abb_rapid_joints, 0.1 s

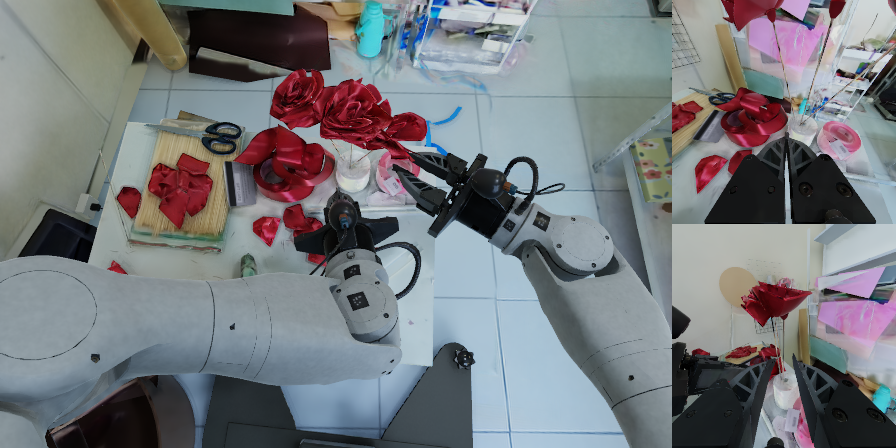R joints -53 -64 40 -49 47 -17 47, 571 -30 155, 48 88 -7, 87 -48 -7, 29. L joints 20 -74 28 -86 -107 -37 75, 533 64 101, 84 22 -49, 30 -95 8, 0. Camera 269 41 734, 32 3 -95, 11 -99 1
T_ROB_R: MoveAbsJ [-52.8,-63.7,39.8,-49.3,46.9,-17.2,47.1], vmax, fine, tool0;
T_ROB_R: g_MoveTo 28.5;
T_ROB_L: MoveAbsJ [19.9,-74.3,28.2,-85.8,-106.6,-36.7,75.5], vmax, fine, tool0;
T_ROB_L: g_MoveTo 0.0;

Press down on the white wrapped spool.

T_ROB_R: g_MoveTo 28.1;
T_ROB_L: MoveAbsJ [20.7,-76.9,30.0,-82.1,-105.3,-34.6,73.1], vmax, fine, tool0;
